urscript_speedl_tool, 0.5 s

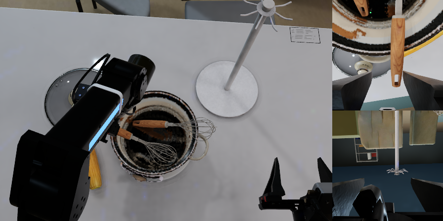R 257 578 109, -1 9 100, -100 -4 -1, 84. L -152 731 263, -42 91 5, -28 -7 -96, 48. Camera 914, 0 93 36, 100 0 0

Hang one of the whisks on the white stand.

speedl(in_tool([0.000, 0.000, 0.000, 0.00, 0.00, 0.00]), a=5) # right
rq_move(0) # right
speedl(in_tool([0.000, -0.001, 0.000, 0.00, 0.00, 0.01]), a=5) # left
rq_move(108) # left
